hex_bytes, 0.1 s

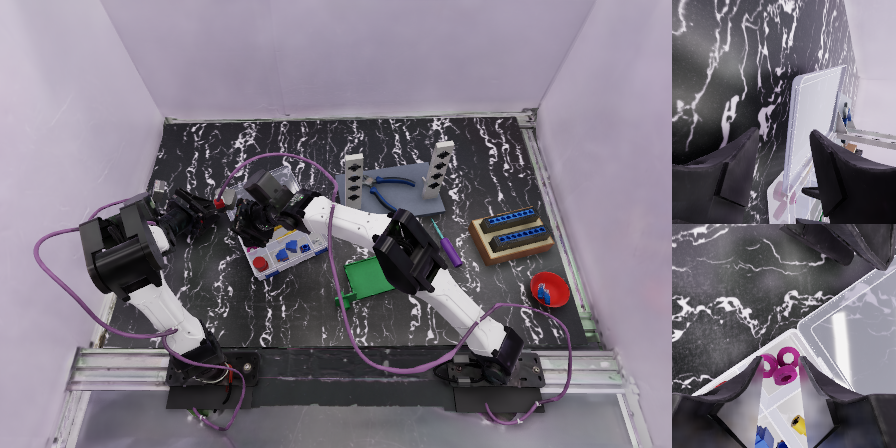R -240 885 496, -76 64 9, 12 0 99, 32. L -334 893 579, 42 41 81, 45 -87 20, 45. Camera 939, -2 86 51, 100 2 0

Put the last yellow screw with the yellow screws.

8177F27847FA7EE816A4980080080080080080076E
